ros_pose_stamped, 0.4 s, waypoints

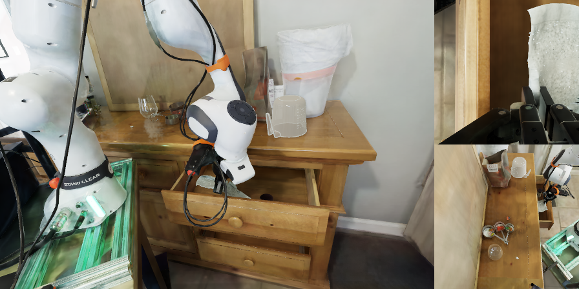R 355 -29 -112, -11 43 -89, 55 78 30, 9. Camera 218 -586 349, 24 86 -46, 94 -32 -11
pose: {position: {x: 0.3554, y: -0.0289, z: -0.1122}, orientation: {x: -0.270, y: -0.935, z: -0.197, w: 0.118}}
gripper: {position: 0.0088}

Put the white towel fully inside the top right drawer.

pose: {position: {x: 0.3779, y: -0.0075, z: -0.1448}, orientation: {x: -0.280, y: -0.939, z: -0.186, w: 0.070}}
gripper: {position: 0.0000}
